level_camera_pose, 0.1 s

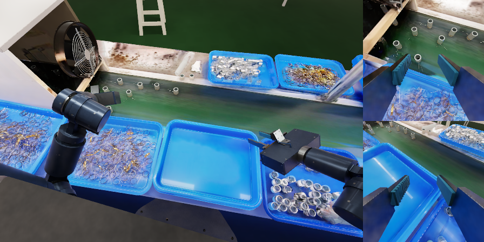R 275 554 280, -41 64 65, 84 0 53, 48. L -309 556 449, -12 76 63, 98 0 19, 47. Base. Head 14 57. Camera 675, 1 85 53, 100 -1 0
R569638320459564565584500553048 L423639362488576563598500519047 B500500500 E500500

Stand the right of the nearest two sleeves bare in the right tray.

R569639320459564565584500554047 L423639362488577563598500519047 B509499497
